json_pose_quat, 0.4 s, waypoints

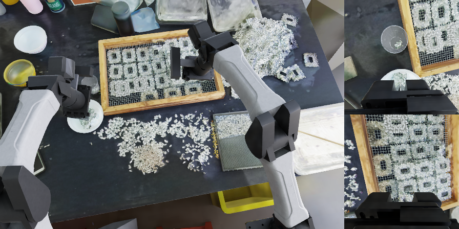R 524 -181 41, 22 22 -95, 97 -16 19, 14. L 442 237 42, 21 -6 -98, -26 -97 0, 2. Camera 144 -8 763, 34 -5 -94, -18 -98 -1
{"right": {"position": [0.524, -0.181, 0.041], "rotation": [0.010, -0.746, -0.647, -0.155], "gripper": 0.014}, "left": {"position": [0.442, 0.237, 0.042], "rotation": [0.017, 0.986, -0.128, 0.109], "gripper": 0.002}}

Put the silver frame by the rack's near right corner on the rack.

{"right": {"position": [0.523, -0.181, 0.043], "gripper": 0.029}, "left": {"gripper": 0.016}}
